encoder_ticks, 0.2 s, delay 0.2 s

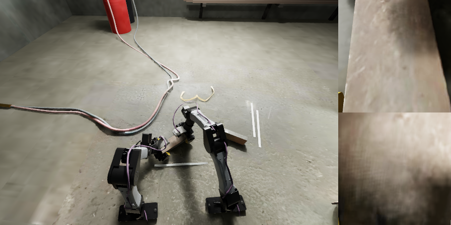R joints 15 141 117 -71 -19 -105, 424 -59 13, -16 29 -94, 88 48 0, 94. L joints -9 104 41 5 35 43, 342 79 13, 34 -64 -69, -88 -47 0, 94. Camera -61 61 898, 63 -3 -78, -7 -100 -2
2220,3657,3379,1246,1830,858,94,1947,3236,2520,2104,2445,2532,94

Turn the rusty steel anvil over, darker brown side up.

2220,3664,3381,1243,1834,858,90,1946,3240,2515,2104,2436,2527,91
